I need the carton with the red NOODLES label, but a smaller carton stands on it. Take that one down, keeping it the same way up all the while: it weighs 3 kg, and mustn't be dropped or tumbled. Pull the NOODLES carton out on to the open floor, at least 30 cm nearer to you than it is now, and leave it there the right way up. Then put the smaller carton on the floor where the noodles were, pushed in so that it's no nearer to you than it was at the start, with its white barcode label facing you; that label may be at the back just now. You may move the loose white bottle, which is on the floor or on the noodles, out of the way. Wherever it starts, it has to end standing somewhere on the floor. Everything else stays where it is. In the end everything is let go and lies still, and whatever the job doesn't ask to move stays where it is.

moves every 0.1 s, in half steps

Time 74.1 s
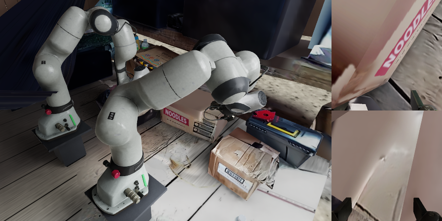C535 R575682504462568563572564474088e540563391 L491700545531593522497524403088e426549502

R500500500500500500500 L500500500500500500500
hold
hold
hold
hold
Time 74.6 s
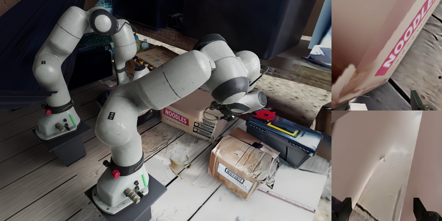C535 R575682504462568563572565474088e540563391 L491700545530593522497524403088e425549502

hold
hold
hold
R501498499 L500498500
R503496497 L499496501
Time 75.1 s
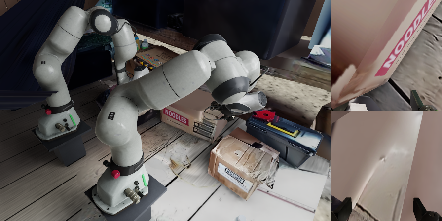C535 R575682504462567564572565474088e540562391 L491700545530593522498524403088e425548502

R510486494 L496486501
R516476491 L491476502
R526448493 L483444496
R534422494 L475414490
R538404509496502496500 L461382483
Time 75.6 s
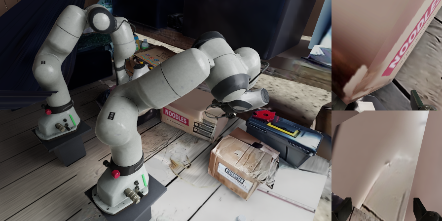C535 R576677504462567564572565476088e539561391 L491696546531592523498525403088e424546501

R537394523496506493500 L448360477496500504500
R523414560494512484500 L431364486491498505500
R510442587493516477500 L419374497487496506500
R495484622489520464500 L410398516484494506500
R483514643490524455500 L404422534483494507500
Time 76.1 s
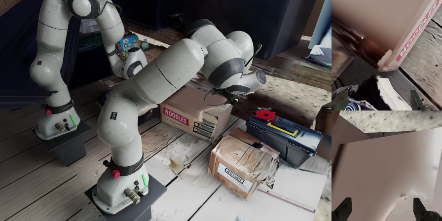C535 R580663519475571565579554471088e533553399 L481673549529594521499522402088e409528492

R474532654489526451500 L405436547483496507500
R475538653489528448500 L409444551483498507500
R485536652490528447500 L415444551484500506500
R492532654492528446500 L416442553484502506500
R503526660493526447500 L419440553484502506500
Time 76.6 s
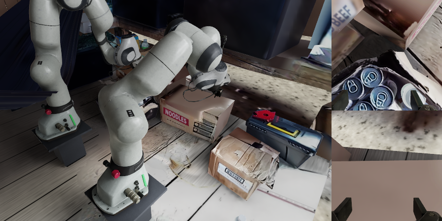C535 R572670547509578561586525455088e521556426 L465664561523596514503513401088e396521493

R508524666496526447500 L422438551486502505500
R516516630500518460500 L447452531489504502500
R525524628501514465500 L460458525490504501500
R538534621502514469500 L469464519490504501500
R560548610499512477500 L478472514493504501500
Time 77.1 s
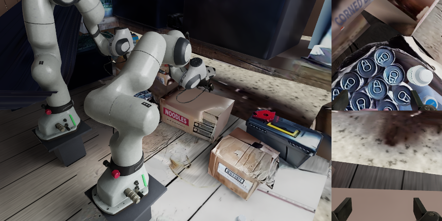C535 R570674568532577555584504445088e499569451 L454658568520598508505508400088e387518494

R559558608497508484500 L485474513494506500500
R548562596495502494500 L495478510497506500500
R545564578494500500500 L501482504497506500500
R536558556494500500500 L504484502497506500500
R530552540493500501500 L504484502496506498500
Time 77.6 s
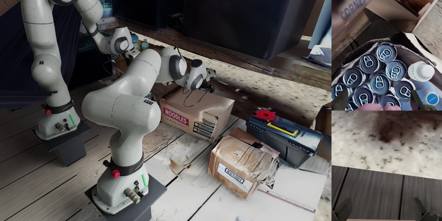C535 R576686579533580549582500443088e495592456 L453657569519598508504507400088e386517494

R521538530 L505484503496504498500
R517526522496500498500 L505484503
R515516516 L505484503
R512510511 L504488502
R512506508 L501494499
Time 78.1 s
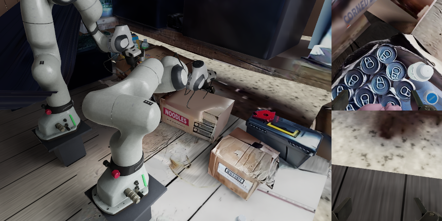C535 R577690582531582548583501444088e498603455 L453655570520598506503505400088e385517494

R512506505
R513504502 L502502496
R513504502500500494500 L502504496
R510502502 L502504496
R507502502 L500504497
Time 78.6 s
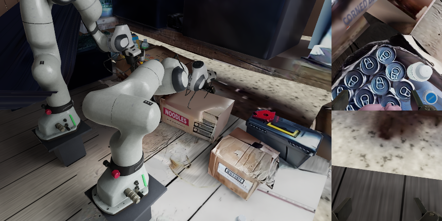C535 R578690582532582548582500443088e499605454 L453655570520598505502505400088e385517494

R507500502 L499504499
R504500502 L497504500
L497504500
hold
hold
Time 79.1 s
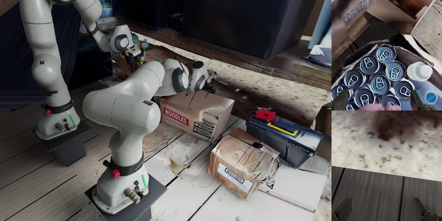C535 R578690582533581548583499444088e499606454 L453655570520598505502505400088e385517494

hold
hold
hold
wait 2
R497498500
R496496498
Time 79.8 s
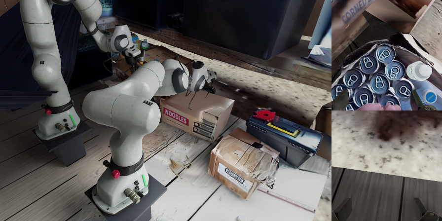C535 R578691582533581548582500443088e499606454 L453655570520598505502505400088e385517494

R492498494499502501500
R488500489
R481506482496502504500
R474512477493502507500
R465522470487500509500
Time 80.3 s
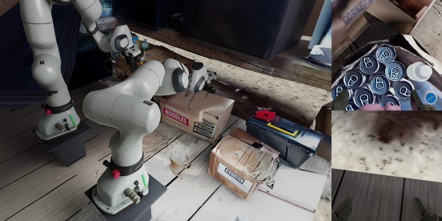C535 R578690582534580550582501443088e499605454 L453655570520598505503505400088e385517494

R458534465481500512500
R447546456478498514500
R439558450475498517500
R430564436473498518500
R421570426469500519500
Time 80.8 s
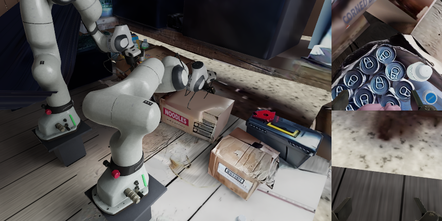C535 R577690581533581548582501442088e498602455 L453655570520598505503505400088e385517494

R412574412466500522500
R404572401465500523500
R407572404467500524500e465406515
R407570404467500524500e465404515
R409570407469500522500
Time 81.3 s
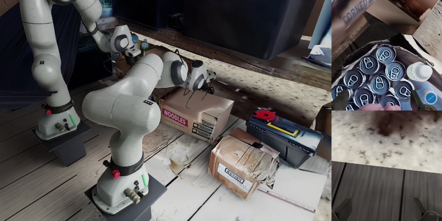C535 R576690579532583546582501442088e497597456 L453655570520598505503505400088e385517494

R404570398467500524500e464404511
R406570397466500522500e464404511
R407568398468500521500
R413574408470500521500e470430508
R415572407470500521500e470430508
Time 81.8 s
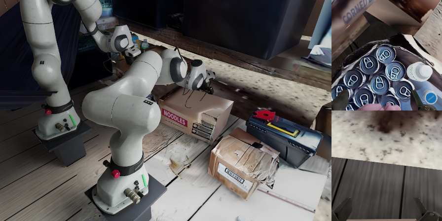C535 R573690577530585544582501442088e496593456 L453655570520598505503505400088e385517494

R407574395469502522500
R414572400470500521500
R409572394469500522500
R414570400470500521500
R414570400470500521500e471436504
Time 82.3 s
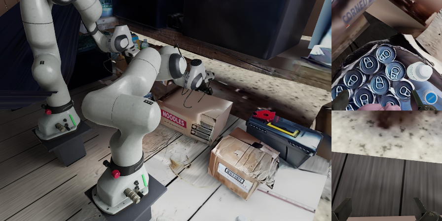C535 R571690575529586542581501442088e495588457 L453655570520598505503505400088e385517494

R415568401470500521500e470434502
R417568403470500521500
R410566393470500521500
R415562399472500520500
R409558388469500522500
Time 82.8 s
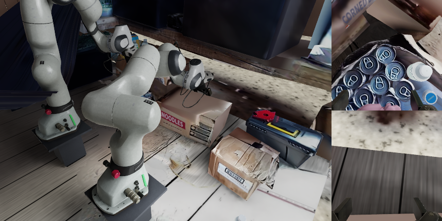C535 R569691572528587540581500442088e494584457 L453655570520598505503505400088e385517494

R409560388469502522500e469424498
R409556385469502522500e468420497
R412556388470502521500
R407552382469502522500
R416548393473502521500
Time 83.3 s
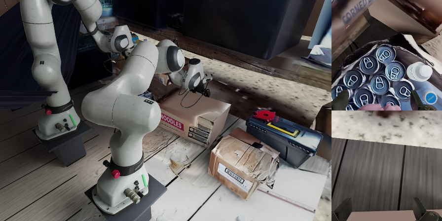C535 R566691568526589536581500441088e493580457 L453655570520598505503505400088e385517494

R409546385472502522500
R405544378470502524500
R411540384472502522500e469424490
R411540384472502522500e469424490
R413540387473502521500
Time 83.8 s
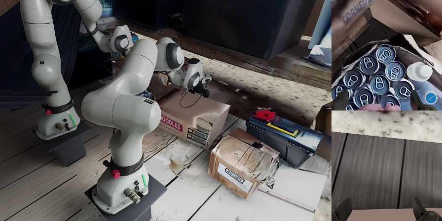C535 R563691565525591534581500442088e492577456 L453655570520598505503505400088e385517494

R416540390473502521500e471430491
R418536389473502521500e469428490
R410538377472502522500
R411542378472504522500e468426488
R413540377472504522500e468424488
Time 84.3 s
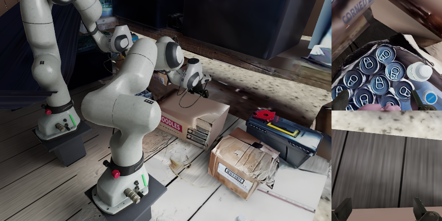C535 R562692564524591534581500441088e491576456 L453655570520598505503505400088e385517494

R417538382473502521500
R414540379472502522500
R410542374472504522500
R416540384473504521500
R411542378473504521500
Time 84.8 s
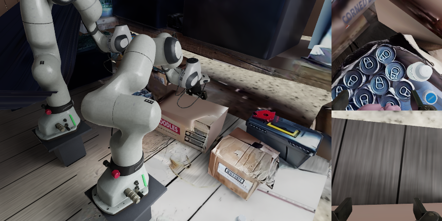C535 R558692559521593529581500441088e490570455 L453655570520598505503505400088e385517494

R412540380473504521500e470436487
R414538379473504521500e470436487
R418540383475504520500
R413538377475504520500
R419534387476504518500
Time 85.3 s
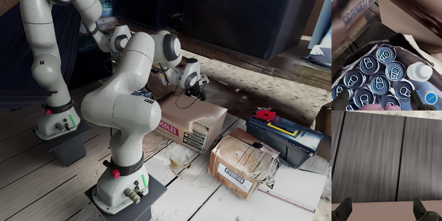C535 R555693554519594527580500441088e489567454 L453655570520598506503505400088e385517494

R412538380475504520500
R418540389476502518500
R411536378476504518500
R415534386479504519500e473444484
R415534386478504520500e471444483
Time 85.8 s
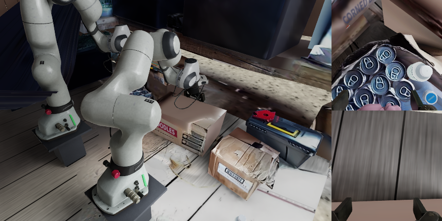C535 R553693551519595525580500440088e488565454 L453655570520598506503505400088e385517494

R416532387479504519500
R411536381478504520500
R416532390479502519500
R410530380478504520500
R412532380478504520500e470444481
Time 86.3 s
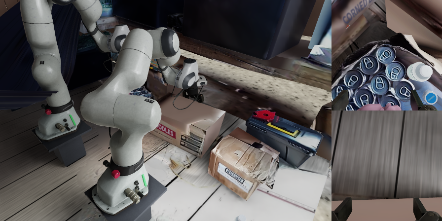C535 R550693548518596524580500440088e487563453 L453655570520598506503505400088e385517494

R414534381479504519500e471446483
R416530384479504519500
R411530378478504520500
R416532387479504519500
R410532377479504519500
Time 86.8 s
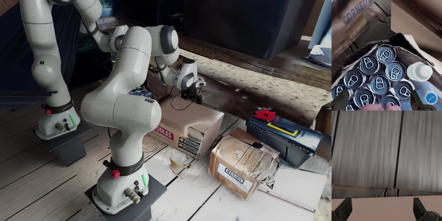C535 R547693544516596521580500440088e486560452 L453655570520598506503505400088e385517494

R415528386479504519500
R407528374479504519500e470444478
R408528375479504519500e470444478
R411526378479504519500
R411530376478506520500e471448480
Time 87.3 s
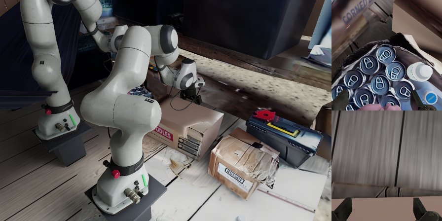C535 R546693543516596521581500441088e486559452 L453655570520598506503505400088e385517494

R413526374478506520500e472444477
R419528382479504519500e473452481
R419532382479504519500e474454483
R422530385479504519500
R414530376478504517500
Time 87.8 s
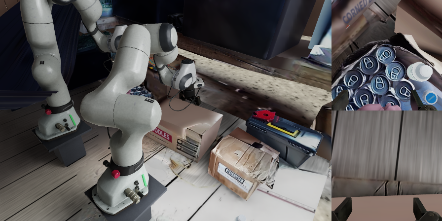C535 R543694540515597520580500440088e485557451 L453655570520598506503505400088e385517494

R418532383478504517500
R411532373478504517500
R414526379479504519500
R418524383479504519500e473452479
R419524382481504517500e474452477
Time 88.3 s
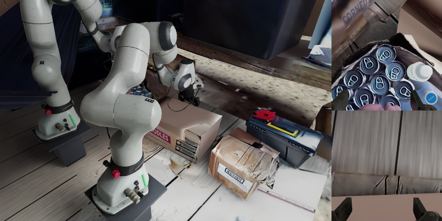C535 R541694537514597518580500440088e484555450 L453655570520598506503505400088e385517494

R409522370479504519500
R414526379479504519500
R407522371479504519500
R415526380479504519500
R409528373479504519500
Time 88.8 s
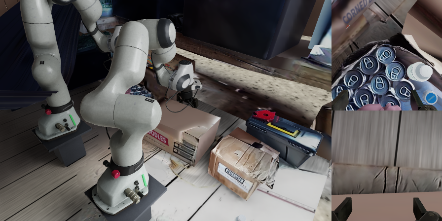C535 R538694533513598517580500440088e483552449 L453655570520598506503505400088e385517494

R411524376479504519500e473454476
R414522376479504519500e473452476
R417520379478504517500
R411516373478504517500
R418514380481504517500
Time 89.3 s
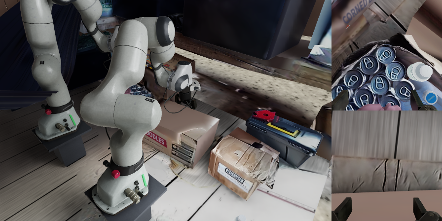C535 R535694529511598515580500439088e482550448 L453655570520598506503505400088e385517494

R410514371479504519500
R418514380481504517500
R411510373481504517500
R418514383481504517500
R409516370479506519500e475450469
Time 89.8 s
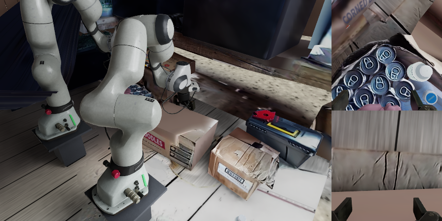C535 R532694525510599513580500440088e481548447 L453655570520598506503505400088e385517494

R412516367479506519500
R417510376481506517500
R413512371481506517500
R419516382482506516500
R414514376481506517500
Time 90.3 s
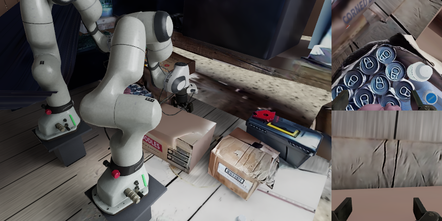C535 R528695520508599511579500439088e480545445 L453655570520598506503505400088e385517494

R421516383482506516500e477462475
R421520383482506516500
R411520373481506517500
R417518379482506516500
R407516368481508517500
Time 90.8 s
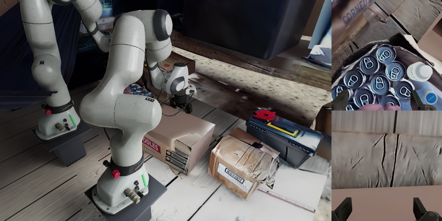C535 R526695517508599510579500439088e480544444 L453655570520598506503505400088e385517494

R413518374481506517500
R417522382482506516500
R413520374482508516500e478462472
R414518373481508517500
R414518376481508517500
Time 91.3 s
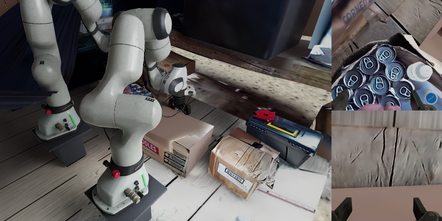C535 R524695513507599509579500439088e479542443 L453655570520598505503505400088e385517494

R419516385482506516500
R414514376482506516500e476460470
R414516376482506516500
R417516379482506516500
R418518380482508516500e480466475
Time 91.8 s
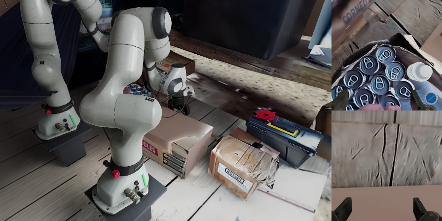C535 R522695512507599509579500439088e479542443 L453655570520598505503505400088e385517494

R422516379482508516500e479466473
R416518369479508516500
R420522376481508514500
R413520366479508516500
R415518367479508516500e479464470
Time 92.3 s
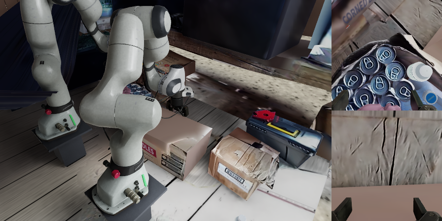C535 R520695510506600508579500438088e478541442 L453655570520598505503505400088e385517494

R417516367481508514500
R421512375481508514500
R415510367481508514500
R420510376481508514500
R413508366481508514500
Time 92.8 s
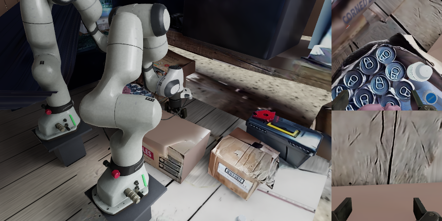C535 R517695505505600506578500438088e477539440 L453655570520598505503505400088e385517494

R418506375482508516500
R421504378482510516500e478460463
R424506375484508515500e478462466
R416504366482510516500
R423508376484508515500
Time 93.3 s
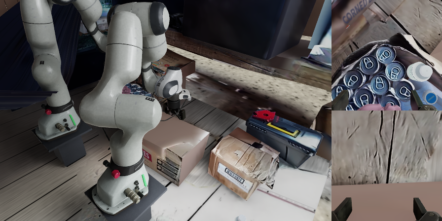C535 R514695501504600505578500437088e477537439 L453655570520598505503505400088e385517494

R416508369482508513500
R421510378482508513500
R414506370482508513500
R420504376484508515500
R413504366482510516500
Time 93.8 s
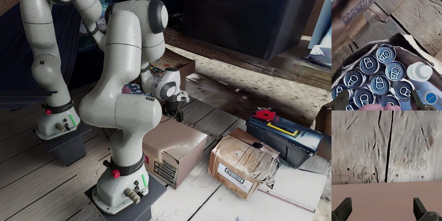C535 R511696496503600504577500436088e475536438 L453655570520598505503505400088e385517494

R420506373484508515500
R416506369484508515500
R422504379482508513500
R425504385484508512500
R422506382484508512500
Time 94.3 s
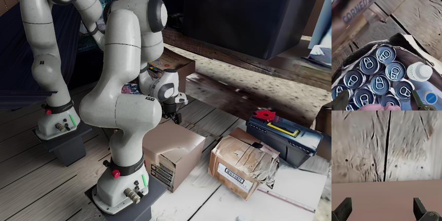C535 R508696492502600502577500436088e475534436 L453655570520598505503505400088e385517494

R422506379484508512500
R421504378484510515500
R420500376484510515500
R424498381484510515500
R425498382482508513500
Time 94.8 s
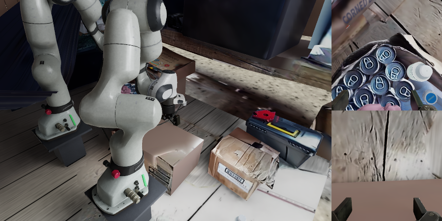C535 R505696488502600502576500435088e474533435 L453655570520598505503505400088e385517494

R425500385482508513500
R426500386485508513500
R429504389485510513500
R431506392485510513500
R433510394485508513500
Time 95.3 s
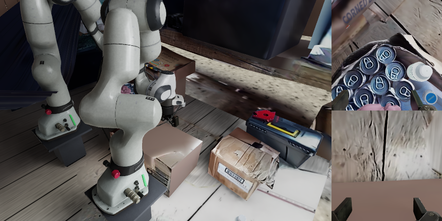C535 R504696486502600502576499435088e474532434 L453655570520598505503505400088e385517494

R434508395484508515500
R434506395484508515500
R434506395484508515500
R434504395484508515500
R434502395484508515500
R435502397484508515500
R500500500500500500500
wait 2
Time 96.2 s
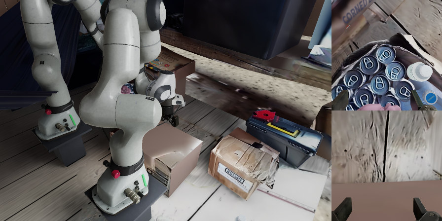C535 R504696487502600502576500435088e473532435 L453655570520598505503505400088e385517494

R500502494
R499502487
R501500486
R499498487
R501496489
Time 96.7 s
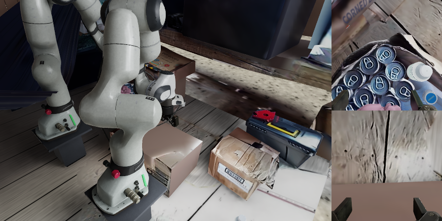C535 R504696487502600502576500436088e473533435 L453655570520598505503505400088e385517494

R499496490
R499496490
R498496491
R498496494
R497496497
R497496497
R497496497
R497496497
R497496497
R497496497
R497496497
R497496497
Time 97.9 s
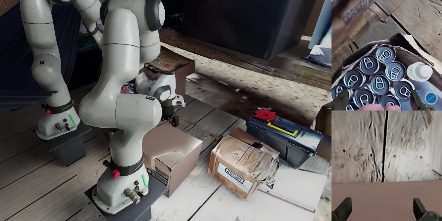C535 R504696486503600502576499435088e473533435 L453655570520598505503505400088e385517494

R497496497
R497498497
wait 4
R496502498
R493506495
R485512486497500503500
R477518475496500504500
R467524463491500505500
R456528451490500506500
R447528437490500506500
